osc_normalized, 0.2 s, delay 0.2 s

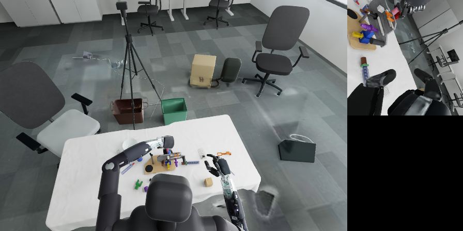R 360 -249 242, 74 60 -30, 54 -28 79, 33, tips 17 14 127, 21 76 147, 6 38 86, -11 34 83, -29 33 81. L 474 -9 218, 51 5 -86, 11 -99 1, 15, tips -34 15 128, -32 64 144, -11 34 84, 6 36 82, 22 39 80. Camera -67 -34 1186, 63 -3 -78, -5 -100 0

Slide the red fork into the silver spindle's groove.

[0.000, 0.000, 0.000, 0.000, 0.000, 0.000, 0.21, 0.000, 0.000, 0.000, 0.000, 0.000, 0.000, 0.000, 0.000, 0.000, 0.000, 0.000, 0.000, 0.000, 0.000, 0.000, 0.004, -0.001, -0.020, 0.000, 0.000, 0.000, 1.00, 0.000, 0.000, 0.000, 0.000, 0.000, 0.000, 0.000, 0.000, 0.000, 0.000, 0.000, 0.000, 0.000, 0.000, 0.000]
